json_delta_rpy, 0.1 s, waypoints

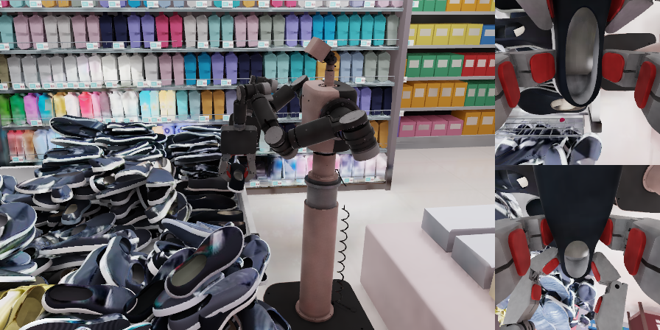R 386 -24 313, 19 33 -92, -98 3 -19, 61. L 391 33 308, 2 -28 -96, -100 5 -4, 31. Camera 525 1774 1015, -10 -93 -34, -99 10 0

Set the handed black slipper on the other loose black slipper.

{"right": {"position": {"x": 0.4, "y": 4.0, "z": 0.0}, "rotation": {"roll": 0.3, "pitch": 0.1, "yaw": 0.4}, "grip": 0.02}, "left": {"position": {"x": 2.2, "y": 1.8, "z": 0.0}, "rotation": {"roll": 0.6, "pitch": -0.1, "yaw": 0.0}, "grip": 0.02}}
